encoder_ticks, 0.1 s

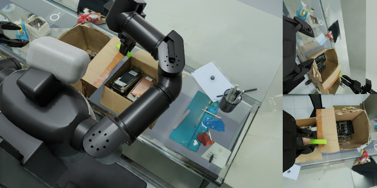R joints -105 -14 83 -94 -47 88 54, 448 15 255, 1 16 -99, 99 -13 -1, 20. L joints 25 27 71 -152 -4 77 -95, 269 443 275, 73 -32 -60, -39 -92 1, 92. Camera -163 -460 1216, 42 27 -87, 54 -84 0
859,1885,2989,978,1510,3051,2664,20,2332,2350,2858,321,2001,2927,966,92

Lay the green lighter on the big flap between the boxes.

835,1947,2988,982,1431,3062,2605,0,2332,2350,2858,321,2001,2927,966,92
